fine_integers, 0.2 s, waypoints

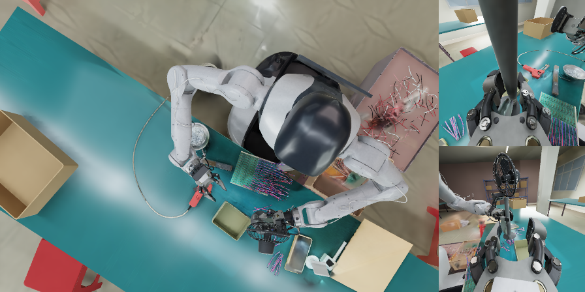R 382 -116 318, 26 91 32, 97 -26 -4, 56. L 407 81 252, 65 -75 -12, -76 -65 0, 24. Camera 287 -180 1649, -6 -3 -100, -51 86 0
38192,-11579,31819,-11420,-8330,-15395,5586,40707,8066,25161,18259,-8362,16193,2406

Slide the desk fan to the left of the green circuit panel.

37416,-14465,32434,-11428,-8425,-15341,5558,39935,14031,24710,19725,-6751,17356,69
